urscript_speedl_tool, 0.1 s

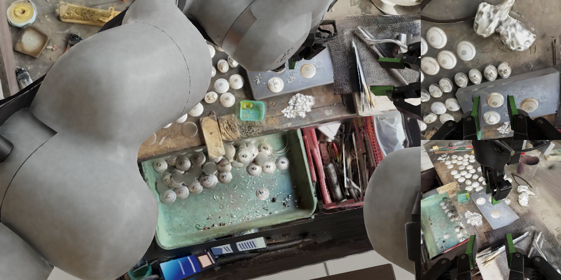R 280 983 355, -79 55 25, 31 0 95, 44. L 121 1067 413, 0 100 -1, 100 0 4, 41. Camera 1101, 0 97 24, 100 0 0

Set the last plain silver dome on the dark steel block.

speedl(in_tool([0.000, 0.000, 0.000, 0.00, 0.00, 0.00]), a=5) # right
rq_move(127) # right
speedl(in_tool([-0.004, -0.016, -0.122, 0.00, 0.00, 0.00]), a=5) # left
rq_move(137) # left
